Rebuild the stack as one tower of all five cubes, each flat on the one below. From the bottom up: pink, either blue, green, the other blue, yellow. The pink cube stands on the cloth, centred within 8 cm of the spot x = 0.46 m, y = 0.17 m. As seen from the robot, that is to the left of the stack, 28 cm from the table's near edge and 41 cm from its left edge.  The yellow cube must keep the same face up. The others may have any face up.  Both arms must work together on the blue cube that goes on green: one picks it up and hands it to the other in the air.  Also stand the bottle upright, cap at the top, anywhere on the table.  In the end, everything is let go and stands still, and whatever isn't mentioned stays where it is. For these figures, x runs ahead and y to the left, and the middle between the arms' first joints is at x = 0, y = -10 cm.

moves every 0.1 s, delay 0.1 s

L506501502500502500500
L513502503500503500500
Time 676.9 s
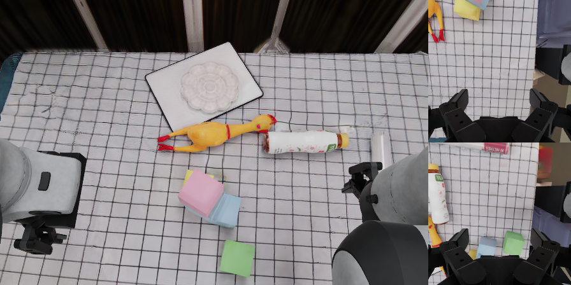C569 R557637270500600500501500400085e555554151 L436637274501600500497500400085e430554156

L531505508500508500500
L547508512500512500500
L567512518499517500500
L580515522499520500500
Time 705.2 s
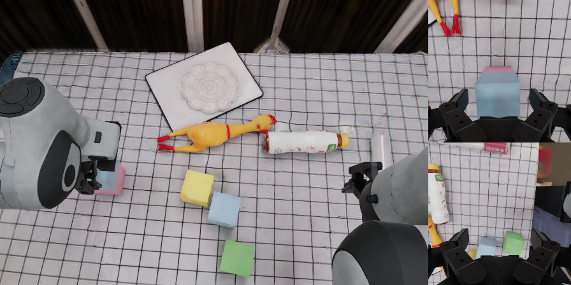C569 R557637270500600500501500400085e555554151 L437677304501600502494502400085e432547206

L579498443498503501500
L575503443498503501500
L572505446499502501500
L571506449500502501500
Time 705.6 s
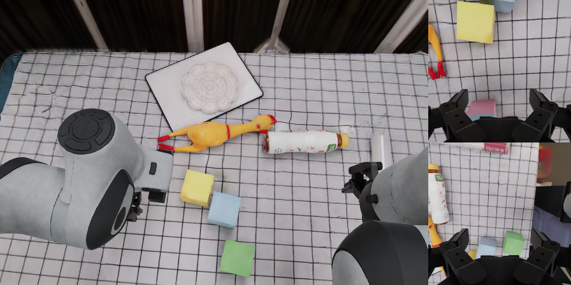C569 R557637270500600500501500400085e555554151 L462677289501600499487500401085e436546197

L571506452501502501500
L572507453502503501500
L572508454502503501500
L573509455501502501500
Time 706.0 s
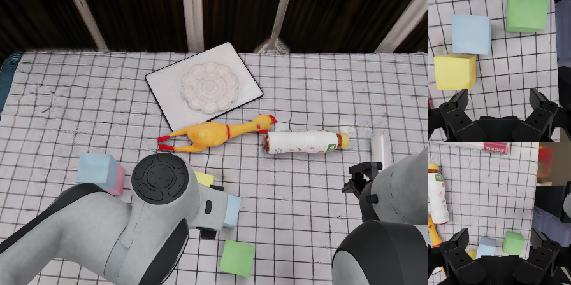C569 R557637270500600500501500400085e555554151 L485680274500600499481499402085e439546193

L572512457501502500500
L573515459500502500500
L560521469
L548526479499500500500
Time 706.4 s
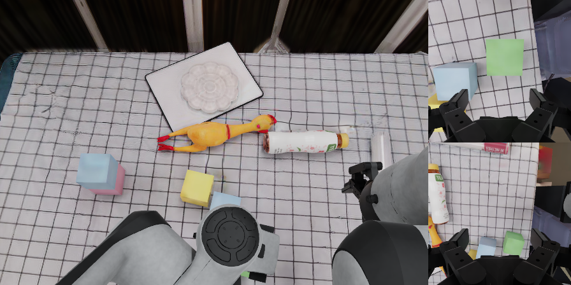C569 R557637270500600500501500400085e555554151 L505683260501600501477501403085e442547194

L529525492
L516523500
L509515503
L506508505
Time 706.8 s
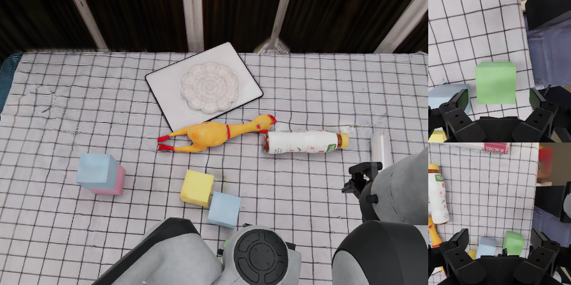C569 R557637270500600500501500400085e555554151 L514689254501600500476500403085e447548201

L504502506
L503500507
L502499507
L502499506
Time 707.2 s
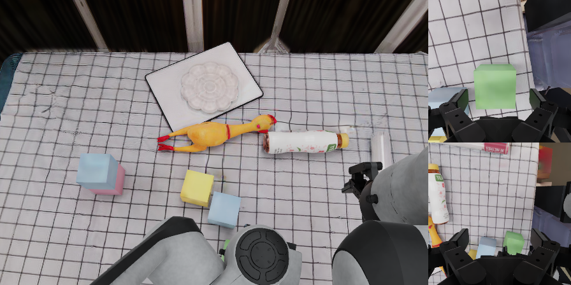C569 R557637270500600500501500400085e555554151 L515691254502600500476500403085e448548203

L502500505
L501501502
hold
hold
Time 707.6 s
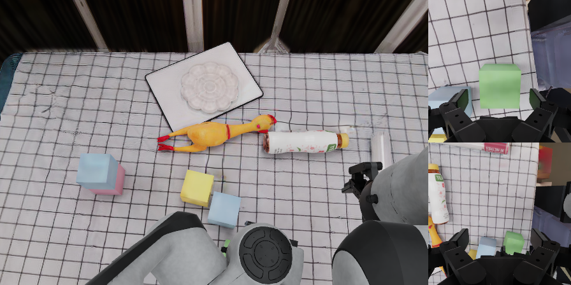C569 R557637270500600500501500400085e555554151 L515691256501600501477501403085e448548204

hold
hold
hold
hold
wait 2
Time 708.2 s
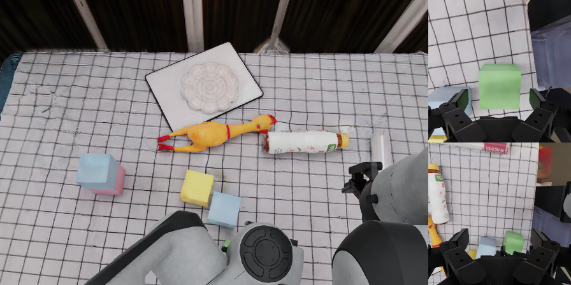C569 R557637270500600500501500400085e555554151 L515691256501600500477501403085e448549205

hold
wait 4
L499502501
L499506501
L497518501
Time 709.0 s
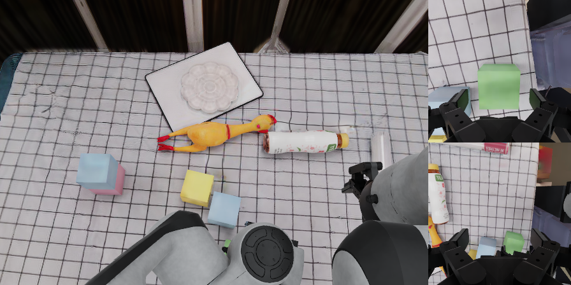C569 R557637270500600500501500400085e555554151 L515691256500600500477500403085e448549205

L497529500
L497539499
L499545498
L501540497498499497500
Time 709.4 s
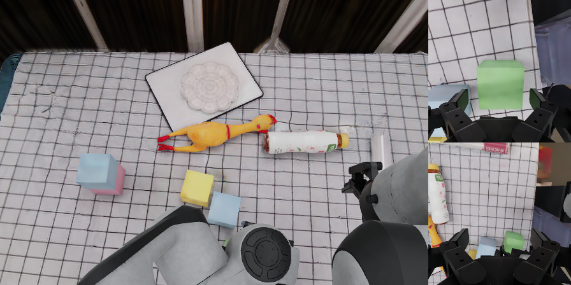C569 R557637270500600500501500400085e555554151 L513696257497600502476501403085e450550210

L503532496498499497500
L505520497499500497500
L507511499500500497500
L509505501501500497500
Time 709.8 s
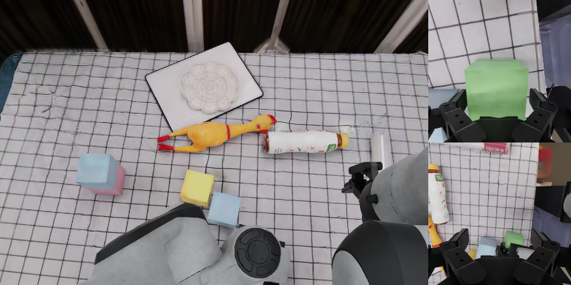C569 R557637270500600500501500400085e555554151 L511705256497600500477499403085e452553218

L509503501501500496500
L508503501501500496500
L507504500500500497500
L504504499
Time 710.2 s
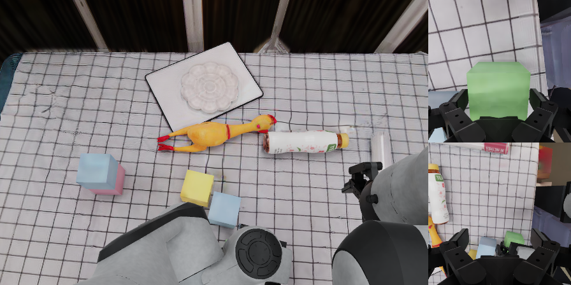C569 R557637270500600500501500400085e555554151 L512705256498600500477500403085e453553218

L502504499
L502502500
hold
hold
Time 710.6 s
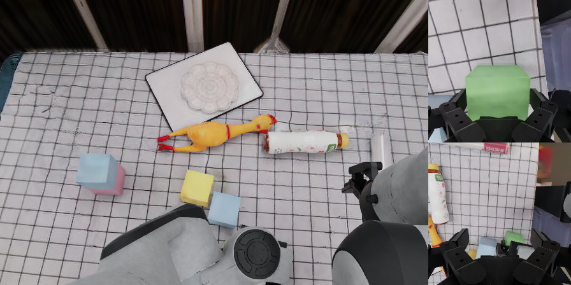C569 R557637270500600500501500400085e555554151 L513706256499600500477500403085e453554220

hold
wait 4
L498500500500500500460
L498500500500500500460
L499500500500500500460
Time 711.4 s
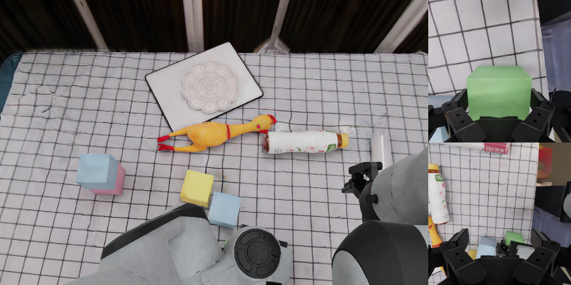C569 R557637270500600500501500400085e555554151 L514706256500600500477500403077e453554220

L499500499500500500460
L499500499500500500460
L499500499500500500460
L499500499500500500460
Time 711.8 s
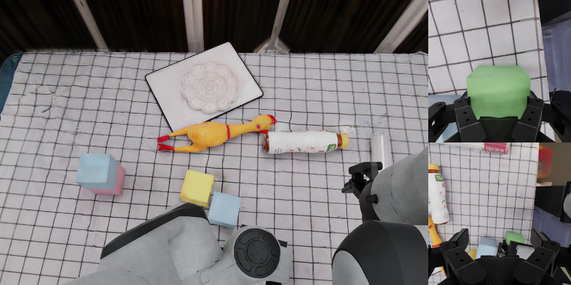C569 R557637270500600500501500400085e555554151 L513706256500600500477500403062e453554220

L499500499500500500460
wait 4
L499494499
L499488499
L499471499
L498454499
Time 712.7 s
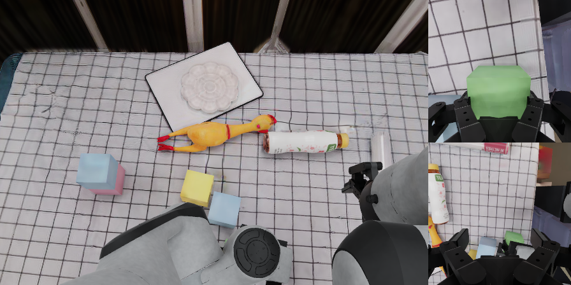C569 R557637270500600500501500400085e555554151 L514705256500600500477500403062e453553218

L489434503
L481420506501500501490
L459425516502499501490
L442436524502497501490
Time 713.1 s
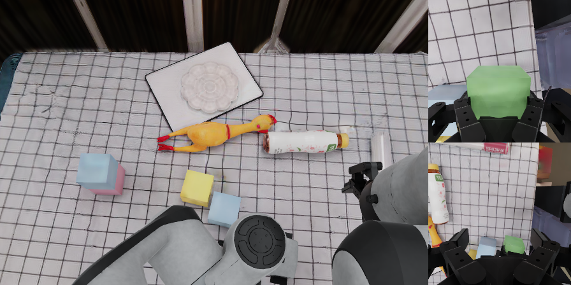C569 R557637270500600500501500400085e555554151 L513690259501600499479499402062e447549206

R496504501 L427452529501497501490
R491509502500501500500 L421463531500496500490
R478522506500503500500 L423469530499496499490
R466533510500505500500 L426470529498496499490
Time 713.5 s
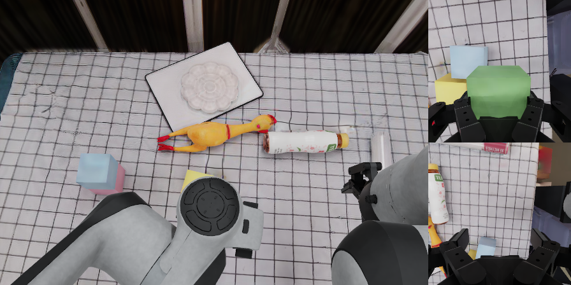C569 R556638270500600500500500400085e555554152 L493676271499600502484502401062e440546190

R450548515500507500500 L430470528498497498490
R440559518500508501500 L431470529498497499490
R434565519500509501500 L431471531499498499490
R433568520499510501500 L432471534499498500490
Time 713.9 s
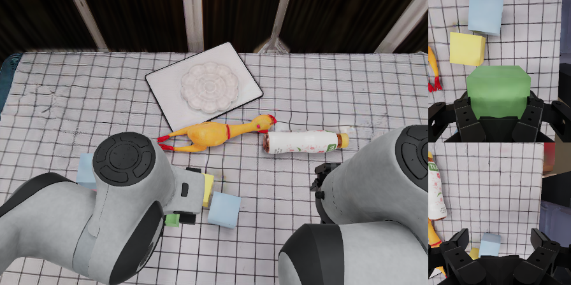C569 R543650274501600501495501400085e554551160 L469670283500600501490501400062e436546186

R433568520499510501500 L432474536498498499490
R433568521499510502500 L432476538498498499490
R433567521499510502500 L433480539498498499490
R433566523498510503500 L434485541497498499490
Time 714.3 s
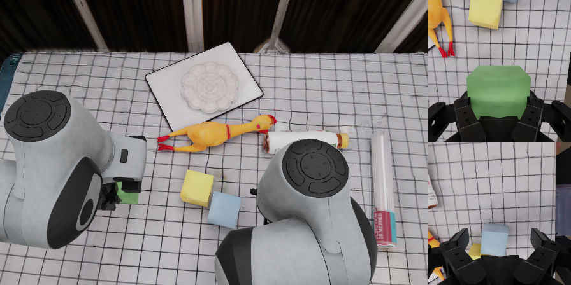C569 R525669278502600501487502401085e551547178 L447663294500600503496503400062e433546187

R446560521498508502500 L448497535497499499490
R459554519498506502500 L461508530496500499490
R475541515499504501500 L481513520496502500490
R485530512500503501500 L494514513497503500490
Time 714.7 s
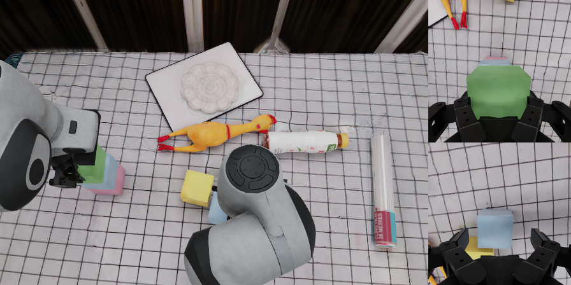C569 R511685282501600500480500402085e548547199 L429662303500600502500502400062e432546194

R491517510 L502508509498503499490
R494508508 L504502508500503499490
R495503508 L504498508500503499490
R496501507 L504496508501503499490
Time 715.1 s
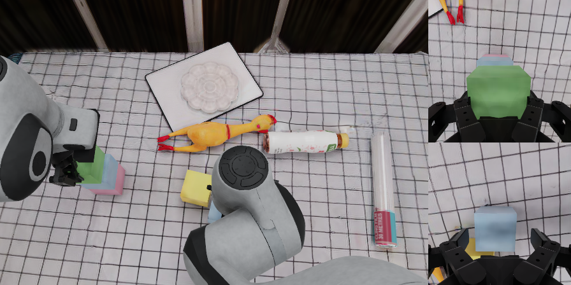C569 R509691283500600498478498402085e547549207 L428666304499600499500499400062e431546200

R497501507 L504496507501503499490
R497501506 L504497507
R497502505 L504497506
R498502503 L504499504
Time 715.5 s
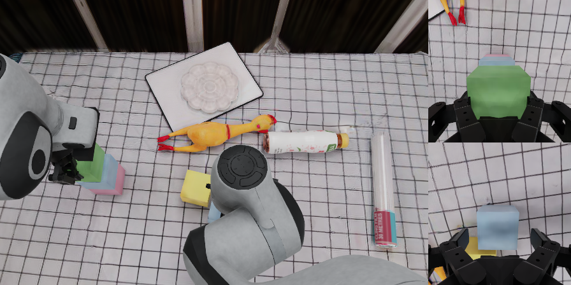C569 R509690284500600500478500402085e547549208 L428665305499600500499500400062e431546200

R499502502 L504500502
L503501501
hold
hold
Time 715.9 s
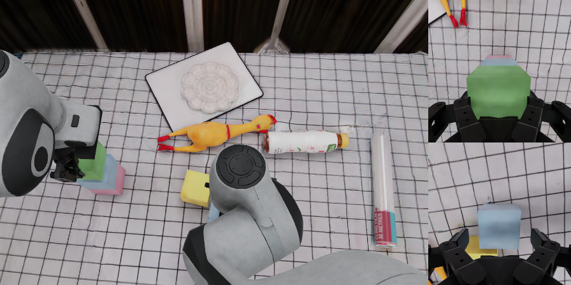C569 R508691285500600500478500403085e547549209 L429665306499600500497500400062e431546200

hold
hold
hold
hold
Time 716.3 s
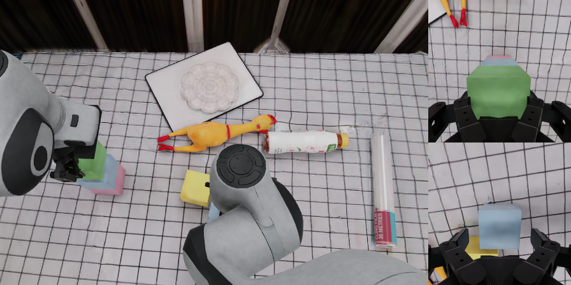C569 R508691285500600500478500403085e547549209 L428665306500600500498500400062e431546201

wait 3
R500503499 L500501499
R500507499 L500502499
R501518499 L500506499
R502529499 L500510499
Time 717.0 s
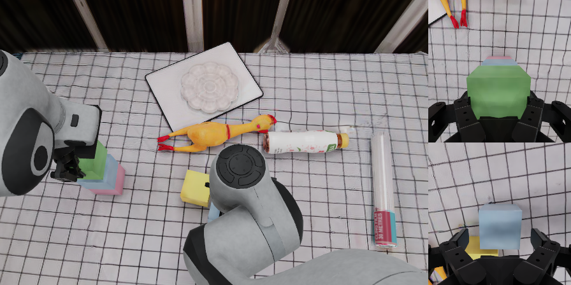C569 R508692285500600500478500402085e547550210 L429665306500600500498500400062e431546201

R503538498 L500514499
R504542497 L500516500
R504536497 L500515500
R502527498 L501512499
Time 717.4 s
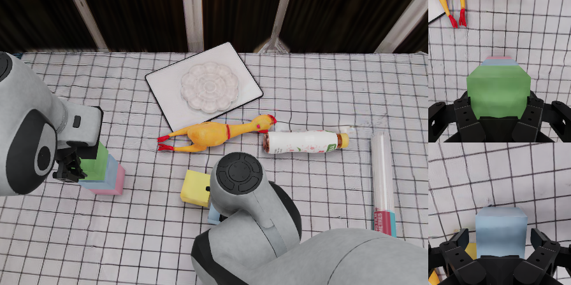C569 R509700285500600501478501402085e547552217 L429667306500600500498500400062e431547203

R500516499 L501508498
R499507500 L501505498
R498502501 L500504498
R498501501 L500503498
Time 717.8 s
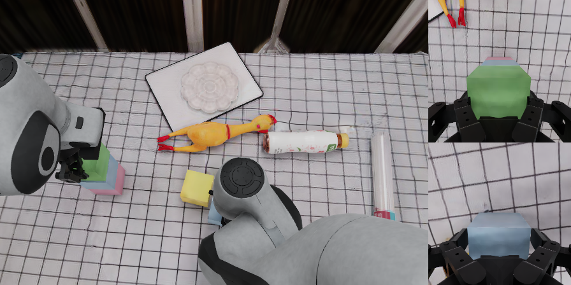C569 R510706284500600500478500402085e547554223 L429669307500600500498500400062e431547204

R499501501 L500503497
L500503497
L500501497
hold
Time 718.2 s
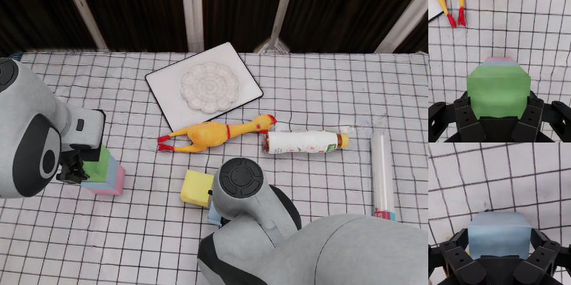C569 R510706284500600500478500402085e547554223 L429670306500600500498500400062e431547204

hold
L500498500
L500498500
L500498499
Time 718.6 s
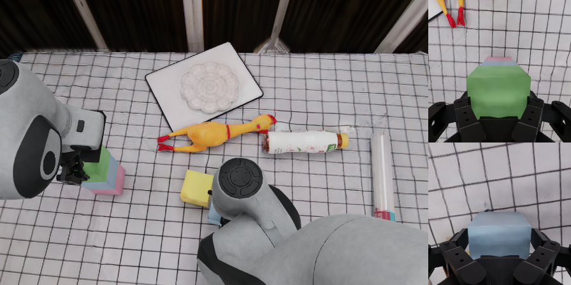C569 R510706284500600500478500403085e546555223 L429670306500600500498500400062e431547204

L500498499
L500498499
hold
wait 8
R500500500500501500460 L500500500499500500524
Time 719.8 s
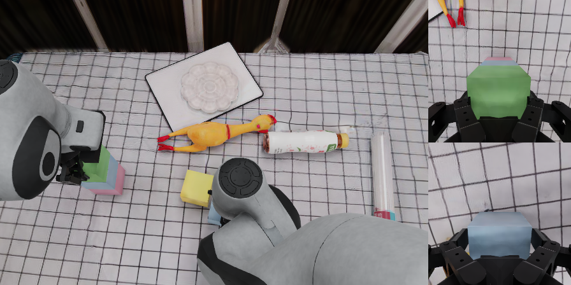C569 R510706284500600500478500403085e546555223 L429670306500600501498501400062e431547204

R500500500500501500460 L500500500499500500524
R500500500500501500460 L500500500499500500524
R500500500500500500460 L500500500499500500517
R500500500500500500460 L500500500499500500508
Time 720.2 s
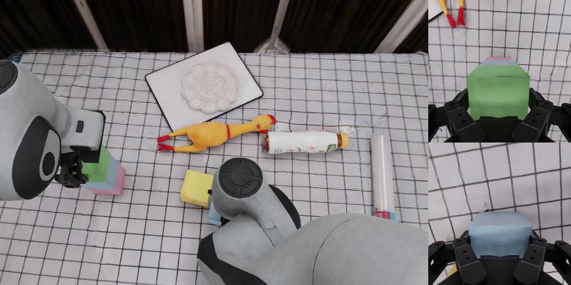C569 R510706284500600500477500403062e546555223 L429670306500600501498501400081e431547204

R500500500499500500460
R500500499499500500460
R500500499499500500460
hold
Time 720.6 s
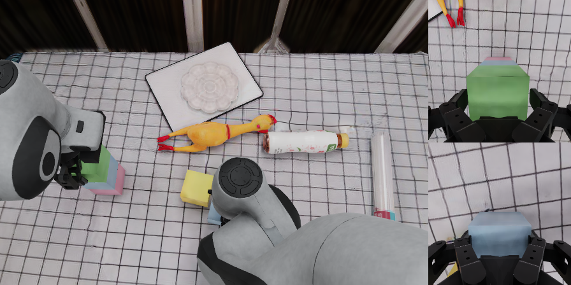C569 R509706285500600500477500403061e546555223 L429670306500600500498500400085e431547204

hold
L500499502
L500499502
R500493499 L500499502
R500487499
R500468499
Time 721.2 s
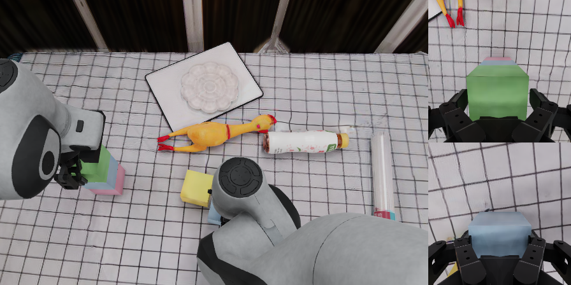C569 R509706285500600500477500403061e546554222 L429670306500600500498500400085e431547204

R501449499
R502425499 L500495501
R504408498 L500488501
R501401499504497507490 L501470501
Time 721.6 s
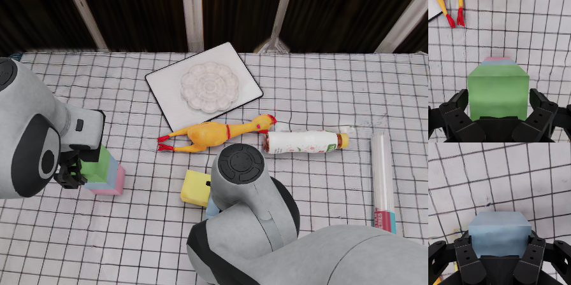C569 R508695286499600497476497403061e547551214 L429669306500600499498500400085e431547203

R497402501505496515490 L502453500
R493420503505495525490 L516435497501500496500
R490438505505493531490 L529425495502499493500
R487456508505492535490 L552431492502500487500
